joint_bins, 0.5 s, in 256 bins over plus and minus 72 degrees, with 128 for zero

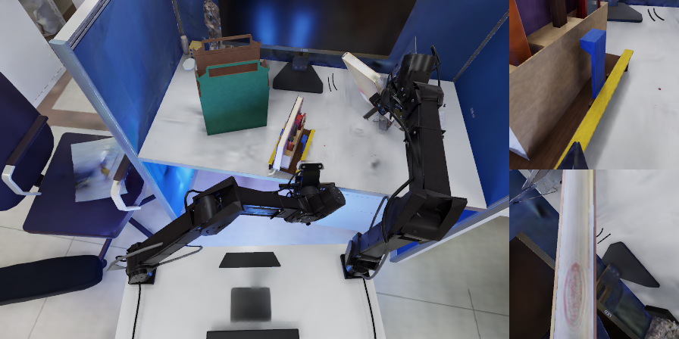R joints -14 84 88 -45 -2 130, 416 -385 268, 71 -13 -69, -39 74 -54, 19. L joints -74 142 100 -1 -71 -39, 296 -179 62, 97 1 -26, 1 -100 -1, 0. Camera -164 0 858, 50 -2 -86, -3 -100 1

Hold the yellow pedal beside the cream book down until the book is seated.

151 138 165 90 148 56 0 128 128 128 128 128 128 1
